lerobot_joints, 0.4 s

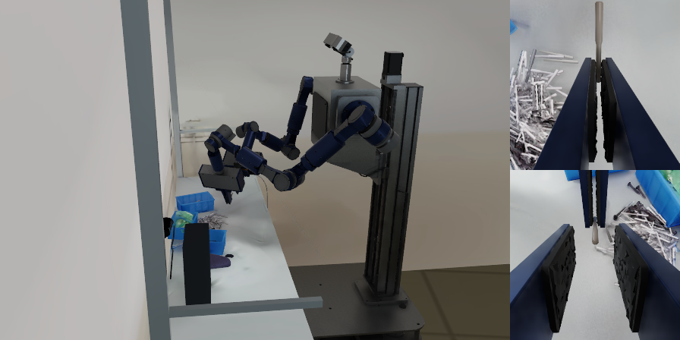R joints -77 84 70 -112 42 81 -34, 417 -19 121, 33 70 -64, 90 -43 0, 22. L joints -131 -108 122 -68 -39 101 68, 440 29 100, -21 -45 -87, -91 42 -1, 2. Camera 525 1775 858, -10 -93 -34, -99 11 0
{"right_j1.pos": -77.1, "right_j2.pos": 84.1, "right_j3.pos": 69.8, "right_j4.pos": -111.6, "right_j5.pos": 41.7, "right_j6.pos": 80.5, "right_j7.pos": -33.7, "right_grip.pos": 26, "left_j1.pos": -130.8, "left_j2.pos": -107.6, "left_j3.pos": 122.1, "left_j4.pos": -68.3, "left_j5.pos": -39.1, "left_j6.pos": 101.4, "left_j7.pos": 67.9, "left_grip.pos": 3}

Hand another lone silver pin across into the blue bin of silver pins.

{"right_j1.pos": -77.0, "right_j2.pos": 86.0, "right_j3.pos": 68.5, "right_j4.pos": -107.2, "right_j5.pos": 40.0, "right_j6.pos": 77.3, "right_j7.pos": -35.6, "right_grip.pos": 13, "left_j1.pos": -130.8, "left_j2.pos": -107.6, "left_j3.pos": 122.1, "left_j4.pos": -68.3, "left_j5.pos": -39.1, "left_j6.pos": 101.4, "left_j7.pos": 67.9, "left_grip.pos": 0}
